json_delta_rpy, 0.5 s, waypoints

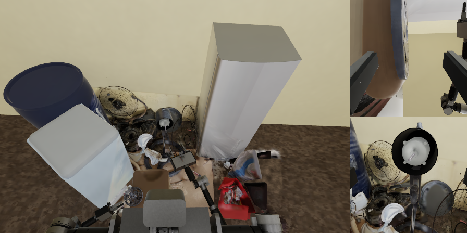R 583 -61 718, 92 38 -6, 38 -92 -2, 82. L 278 330 446, 52 -86 -3, -2 -4 100, 51. Camera -67 -16 1856, 63 -3 -77, -2 -100 2

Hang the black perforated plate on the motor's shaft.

{"right": {"position": {"x": 1.7, "y": 5.2, "z": 1.6}, "rotation": {"roll": 0.5, "pitch": -0.5, "yaw": 0.5}}, "left": {"position": {"x": 0.3, "y": 0.3, "z": -5.1}, "rotation": {"roll": -1.3, "pitch": 0.4, "yaw": 0.3}, "grip": 0.62}}
